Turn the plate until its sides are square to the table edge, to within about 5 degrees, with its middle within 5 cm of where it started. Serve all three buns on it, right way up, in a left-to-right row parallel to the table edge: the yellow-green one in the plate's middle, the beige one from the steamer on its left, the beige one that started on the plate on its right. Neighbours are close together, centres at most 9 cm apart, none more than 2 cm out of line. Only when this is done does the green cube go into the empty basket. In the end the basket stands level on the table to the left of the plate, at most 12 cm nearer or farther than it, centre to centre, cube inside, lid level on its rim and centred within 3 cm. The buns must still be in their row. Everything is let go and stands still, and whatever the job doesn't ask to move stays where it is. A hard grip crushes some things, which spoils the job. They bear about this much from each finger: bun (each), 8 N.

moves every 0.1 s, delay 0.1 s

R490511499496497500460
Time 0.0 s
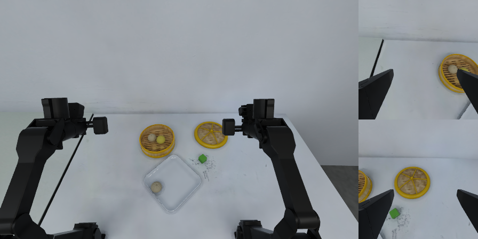C547 R557630364497564577600501503086 L406624361499563578600498503086

R481521498493494500460
R467536497486487500460
R460544496481483500471
R455548494477479501492
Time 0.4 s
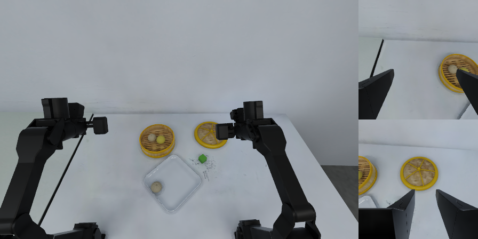C547 R546642363487577563598502517023 L406624361499563578600498503086

R454549494475477501500
R455547494474476501500
R456546493473475500500
R456546493474475500500
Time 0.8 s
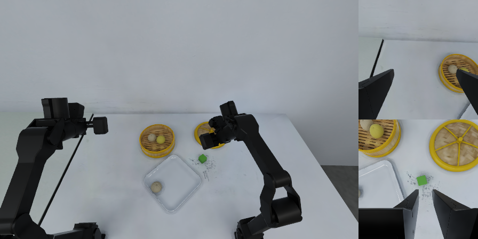C547 R528662360472593524588515545018 L406624361499563578600498503086

R456546493474476501500
R456546494476479501500
R457544494479481501500
R466535496485486500500
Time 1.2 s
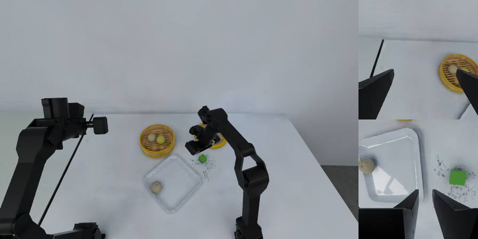C547 R511681357470594483572534561018 L406624361499563578600498503086

R473527497490490500500
R486513499496495500500
R495504499
hold
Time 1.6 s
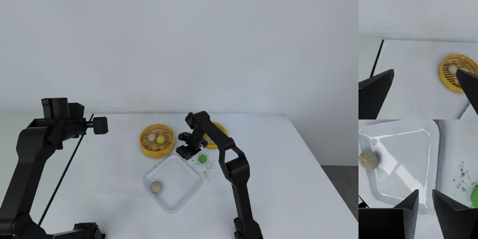C547 R504688356472592472566539564018 L406624361499563578600498503086

hold
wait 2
R499514500
R499528500
R498539499
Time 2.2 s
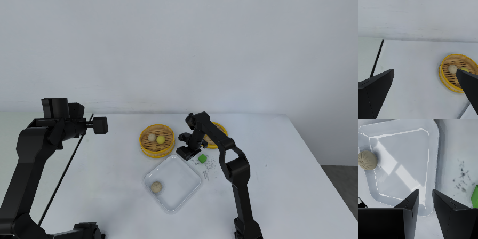C547 R504693355472592472566539564018 L406624361499563578600498503086

R497542499
R497534498
R498524499
R499511500
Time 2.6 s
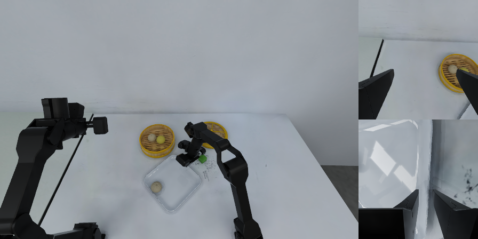C547 R503706355472592473566539564018 L406624361499563578600498503086

R500504500
hold
hold
R500500501499500501495
R500500500499500501495
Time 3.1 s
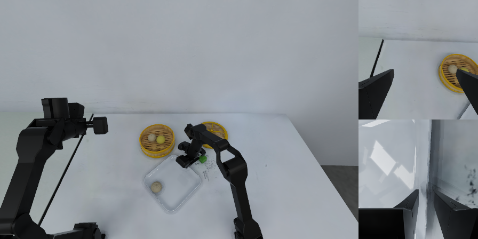C547 R503707355472592472566540564017 L406624361499563578600498503086

R499499500500500500493
R500501500500500499495
R503500497500504500495
R505500494500508500495
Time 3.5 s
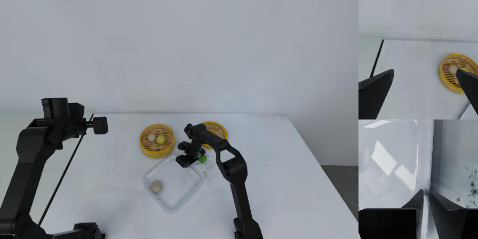C547 R503707354471592472566540563006 L406624361499563578600498503086

R508500490499514500495
R510499487499518500495
R510500483499521501506
R510501482500523501500
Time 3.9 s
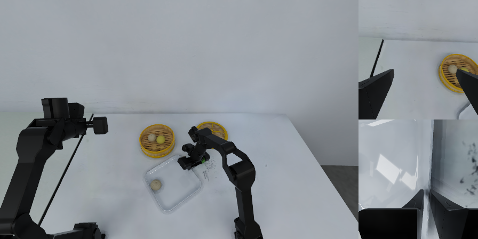C547 R507707349466592479579540546006 L406624361499563578600498503086

R508501481500523500500
R507500481500523500500
R505501481500521500500
R504501482500520501500
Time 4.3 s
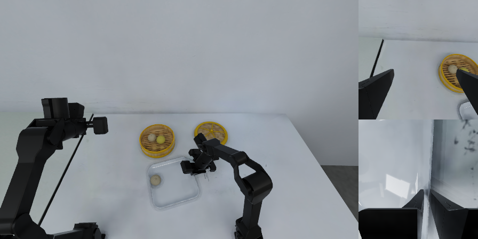C547 R510707341461592491590540519005 L406624361499563578600498503086

R502500486500516501500
R501500490500512500500
R500500495500506500500
hold
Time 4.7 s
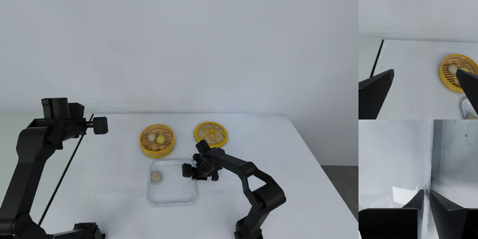C547 R510707337460592498592540504005 L406624361499563578600498503086

hold
hold
hold
R499488500500500500540
R498475500500499500540
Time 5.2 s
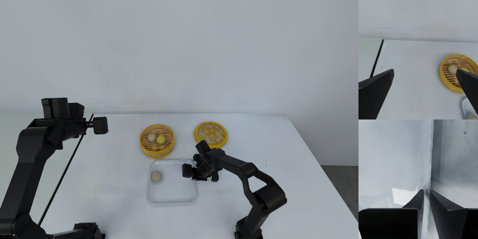C547 R510706337460592499592540504017 L406624361499563578600498503086

R485466501506486498540
R474466501511473497529
R464476503514465497514
R463487503514465496500
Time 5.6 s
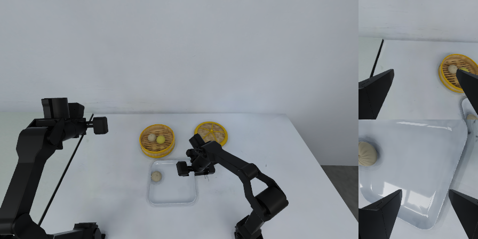C547 R502693338463593497587535535069 L406624361499563578600498503086

R463494503515465496500
R463495503515465496500
R463497504514465496500
R463497504514465496500
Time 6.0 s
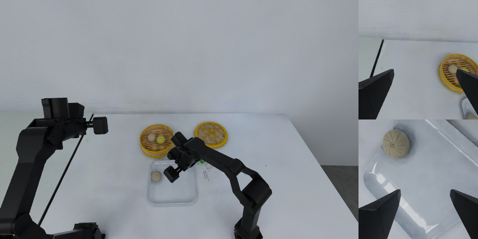C547 R487692339469595499559520578068 L406624361499563578600498503086

R462498503514466496500
R460498503514467497500
R463498503511473497500
R467499503508479498500
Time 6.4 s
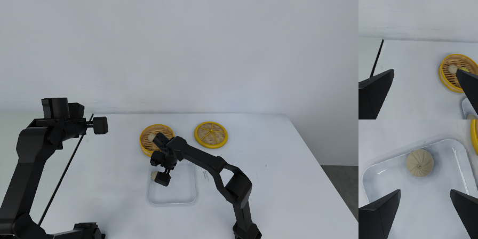C547 R471692339472596502517503598068 L406624361499563578600498503086

R483500502504490499500
R495501501502497499500
hold
hold
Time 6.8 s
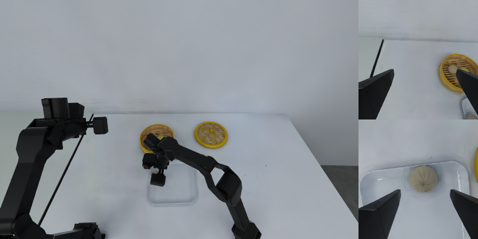C547 R467692340474596503509499600068 L406624361499563578600498503086

hold
hold
R496510500
R493521500
R491529500
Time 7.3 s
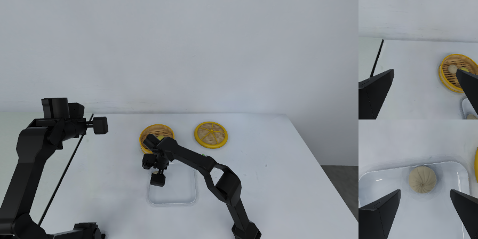C547 R466696340473596503509499600068 L406624361499563578600498503086

R491531501
R493525501
R495518501
R498508501
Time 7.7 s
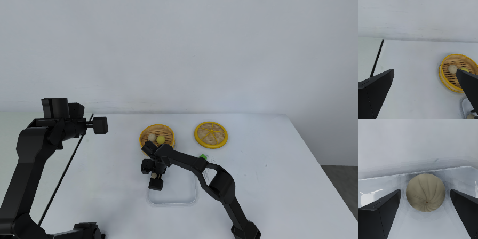C547 R463706340474596503508499600068 L406624361499563578600498503086

R499502500
R500500500
hold
R500500500500500500495 L508510505499503501495
R500499500500499501495 L517519510498507502495
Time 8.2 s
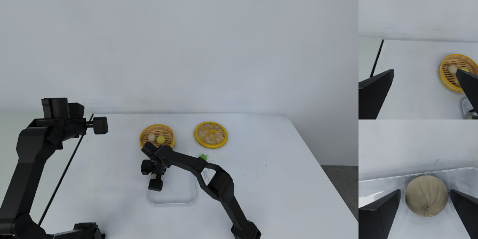C547 R463706340474596503509499600064 L407625361500563577600499502085

R500500500500500500495 L529532517495514503495
R500500500500500500495 L535540521493518504495
R500499501500500500495 L539546523492522505495
R500500500500500500495 L540546523492524506495
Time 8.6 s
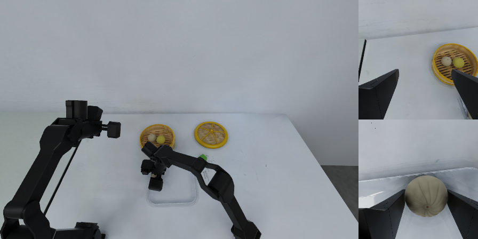C547 R463706340474596503508499600055 L420640369513570570598503479074

R499499501500500501495 L540545522491527506495
L540545522490528507500
R507491499 L540544523490528507500
R514482497499500499500 L540544523491528506500
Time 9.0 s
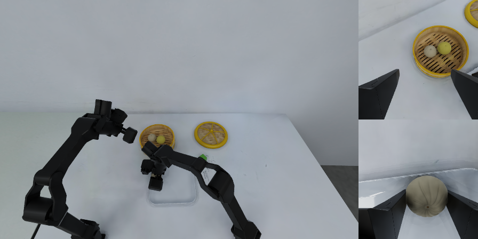C547 R463706340473596503508500600049 L435659378529581551582507443070

R536486496498506495500 L540544523491527506500
R556495494496512491500 L540544523491526506500
R565502493494515488500 L539543522492523506500
R565503493494516488500 L537541521493520504500
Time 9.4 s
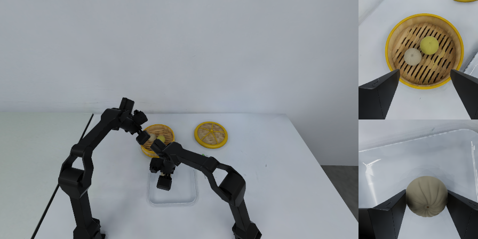C547 R482701338484599501521502598049 L451677387537589528556503417070

R554506493496512491500 L529532517495515503500
R544510495497509493500 L523525513497510502500
R524514498499504497500 L512512507499505501500
R509516499 L505504503
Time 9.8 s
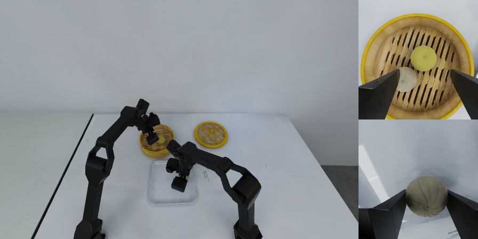C547 R500704336494600498535504594049 L461688392537591517543500409070

R501510500
R500503500
hold
hold
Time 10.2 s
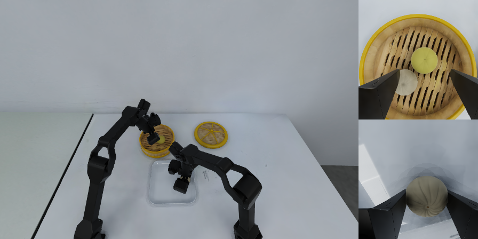C547 R500707336493600499534503594049 L460688393537591517543500410070

hold
R500500500499500500517 L504510501
R500500500499500500517 L509520502
R501490501500500500506 L512528504
R502480502 L513530505
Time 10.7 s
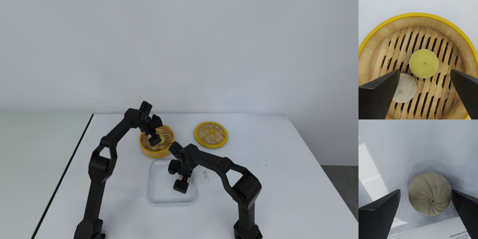C547 R500706336493600498534504594065 L463695393538591517542500409070

R514472513503508503500 L510523504
R527470524506515506500 L507517503
R538478535509523510500 L504507502
R543487538511527512500 L501503501
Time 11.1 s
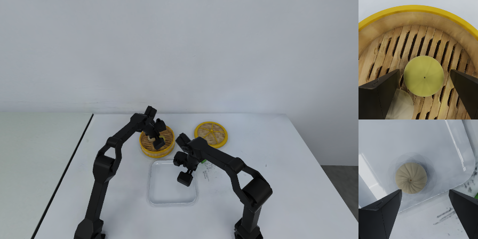C547 R509695345487599507549500587064 L466702394538591517542500409070

R544495539511527512500
R542499539510525511500
R533501531507518508500
R526500523505512505500
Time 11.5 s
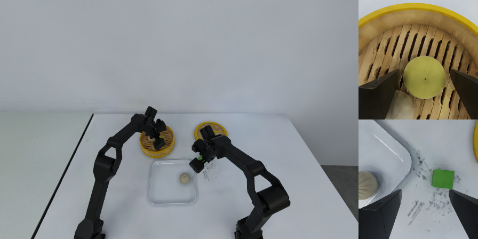C547 R525694360478594527577499564064 L466702394538591517542499409070

R513500511502505502500
R505501503
hold
hold
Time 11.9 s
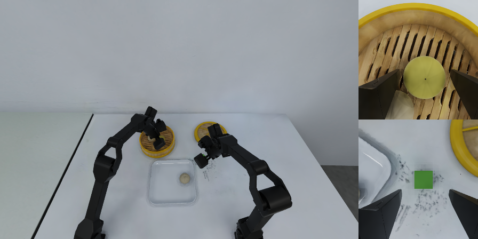C547 R528694363478593530579499561064 L466702394538591517542500409070

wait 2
L501499500500500500495
L501499500500500500495
L500499500500500500495
L500501500500500500495
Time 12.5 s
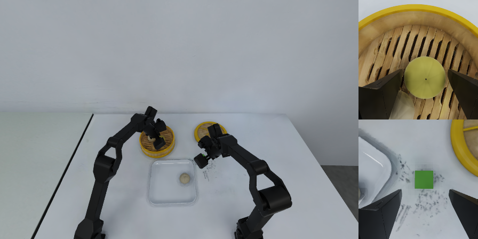C547 R528694362478593530579499561064 L466702395538591517542500409064

L500499500500500500495
L500500500500500500495
L500500500500500500495
L500500500500500500495
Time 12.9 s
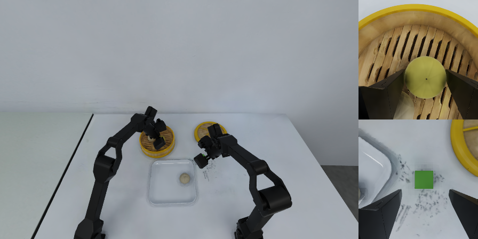C547 R528694363478593530579499561064 L466702394538591517542500409049

L500490499
L500481498500500500495
L504472488
L507469477500499500500
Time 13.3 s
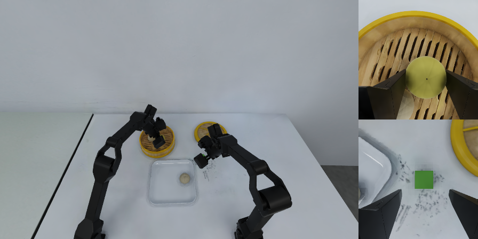C547 R528694363478593530579499561064 L467696393537591517542500409047

L508479473
L508488475
L504497486
L501499495
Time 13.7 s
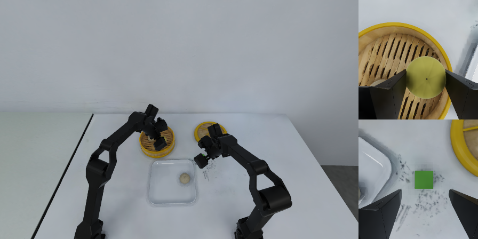C547 R528694363478593530579499561064 L470689384537591517543499410047

hold
hold
hold
hold
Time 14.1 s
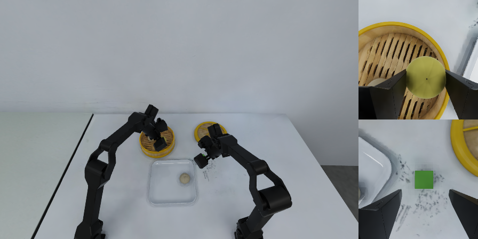C547 R528694363478593530579499561064 L470689384537591517543500410047

L504501487500499500500
L508501475
L515502456500498500500
L519504443500497500500
L521507435499496500500
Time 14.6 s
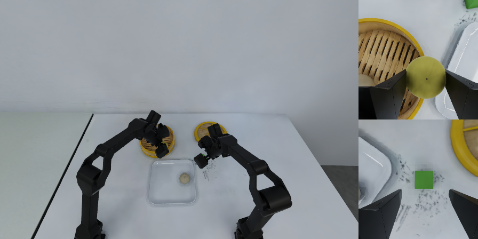C547 R528694363478593530579499561064 L475690368536591519546500411047

L522509434499496500500
L520516437500496500500
L519521440500497500500
L514528457
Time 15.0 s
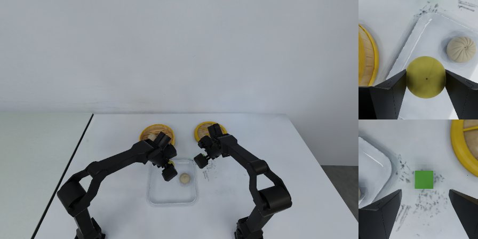C547 R528694363478593530579499561064 L483695342535591520550500413047

L508534473500498500500
L503529489
L501522495
L500510500
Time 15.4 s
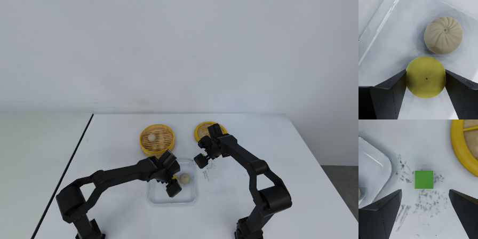C547 R528694363478593530579499561064 L485706335535591522552500415047

L500505500
hold
hold
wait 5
L500499500500500500518
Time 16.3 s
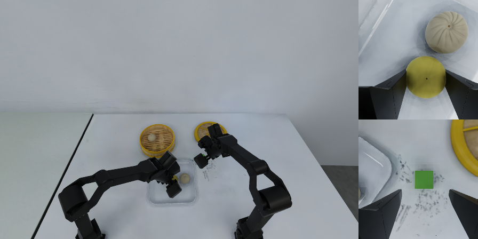C547 R528694363478593530579499561064 L485707335535591521552500414047

L500499500500500500518
L500488500500500500507
L499476501
L491461514499497500500
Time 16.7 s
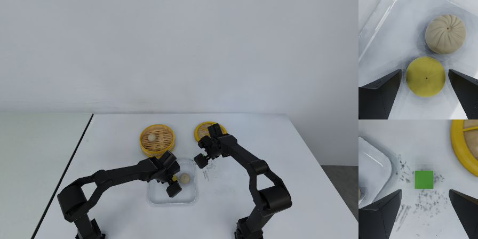C547 R528694363478593530579499561064 L485703336535591522552500415064

L484453526499495501500
L473463543499492502500
L468479552498491502500
L464492558498489502500
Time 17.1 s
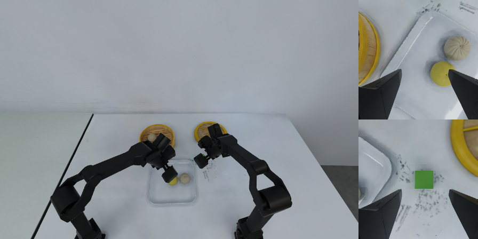C547 R528694363478593530579499561064 L476689351531592523560500420064

L464495559498489502500
L464497559498489502500
L464497558498490502500
L465498557498491502500
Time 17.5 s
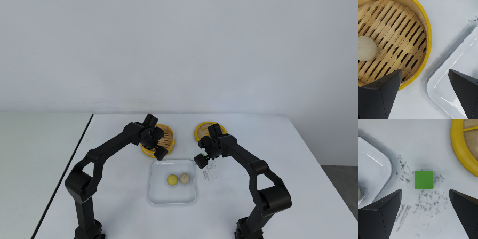C547 R528694363478593530579499561065 L461688375525594525572500430064

L465498556498492502500
L472498545499494502500
L479499535499496501500
L491499517
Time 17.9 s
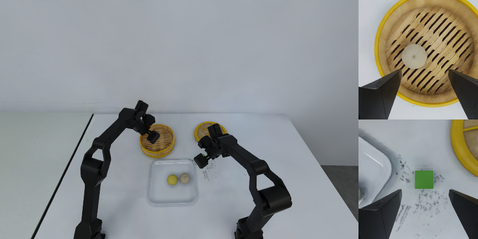C547 R528694363478593530579499561065 L450688394520595525578500437064

L497500505
hold
hold
hold
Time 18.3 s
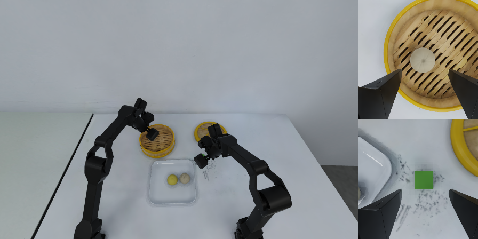C547 R528694363478593530579499561065 L449688395520595524578499437064

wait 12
L502510503
L505520506
L506528508
L507531508
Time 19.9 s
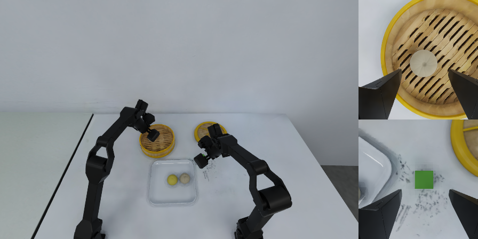C547 R528694363478593530579499561065 L450694397520595524577499437064

L505524506
L503518504
L501509502
L500504501
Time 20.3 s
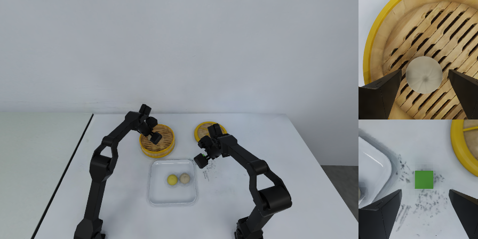C547 R528694363478593530579499561065 L452702399520595524577499437064

hold
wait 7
L500500500500499500495
L500500500500499500495
L500499500500500500495
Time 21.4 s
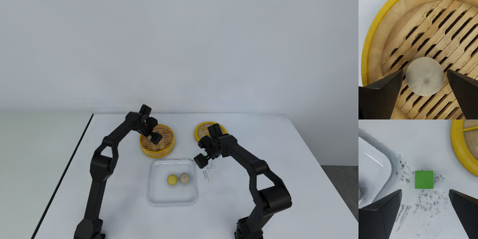C547 R528694363478593530579499561065 L452702399520595524578499437058

L501499499500500500495
L500500500500500500495
L500500500500500500495
L500499500501500500495
